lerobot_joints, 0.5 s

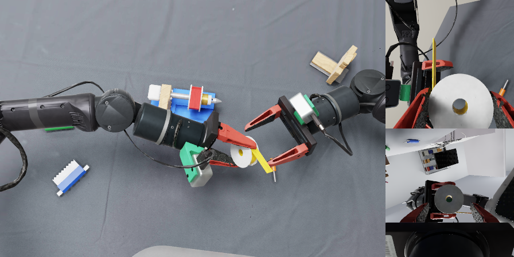R joints 12 150 -104 78 -74 -98, 358 -68 171, -52 85 6, -83 -52 22, 72. L joints -15 146 -69 -33 24 125, 341 -34 178, -17 -94 -30, -45 35 -82, 54. Camera 206 41 921, 22 2 -97, 9 -100 0
{"right_j1.pos": 12.5, "right_j2.pos": 149.8, "right_j3.pos": -104.2, "right_j4.pos": 77.5, "right_j5.pos": -74.4, "right_j6.pos": -97.8, "right_grip.pos": 73, "left_j1.pos": -15.1, "left_j2.pos": 146.3, "left_j3.pos": -69.4, "left_j4.pos": -33.5, "left_j5.pos": 24.3, "left_j6.pos": 124.7, "left_grip.pos": 55}

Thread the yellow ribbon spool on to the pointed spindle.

{"right_j1.pos": 12.1, "right_j2.pos": 149.9, "right_j3.pos": -101.9, "right_j4.pos": 77.3, "right_j5.pos": -71.8, "right_j6.pos": -97.2, "right_grip.pos": 74, "left_j1.pos": -15.0, "left_j2.pos": 146.3, "left_j3.pos": -69.4, "left_j4.pos": -33.5, "left_j5.pos": 24.3, "left_j6.pos": 124.7, "left_grip.pos": 12}
